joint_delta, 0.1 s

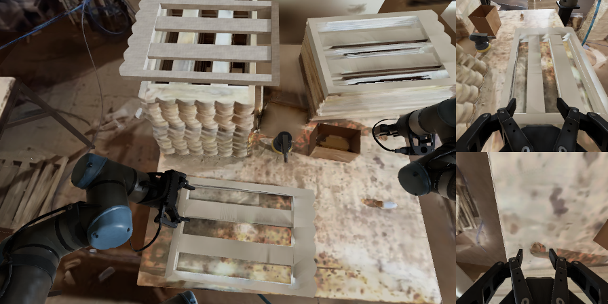R joints -62 -119 -109 -25 82 203, 646 -306 17, 30 2 -95, -5 100 0, 61. L joints -62 -82 -138 -68 61 125, 353 338 83, -3 -58 -81, -100 5 0, 87. Camera 194 203 829, 40 4 -91, 5 -100 -2

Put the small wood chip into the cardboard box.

R499499499501500499461
